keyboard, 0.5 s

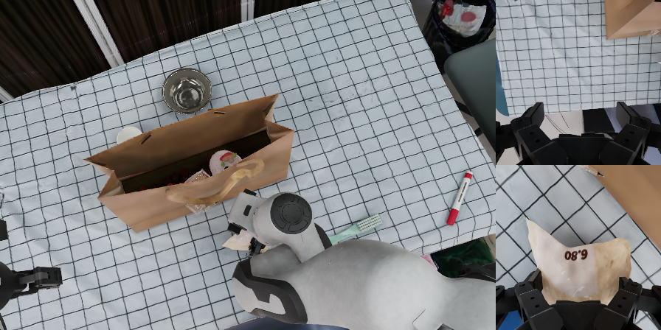R 28 1055 146, -13 99 5, 39 1 92, 77. L -348 734 11, 1 100 0, 97 -1 25, 85. Camera 1096, 0 96 28, 100 0 0

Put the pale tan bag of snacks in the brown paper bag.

R> r1 x15 L> x1
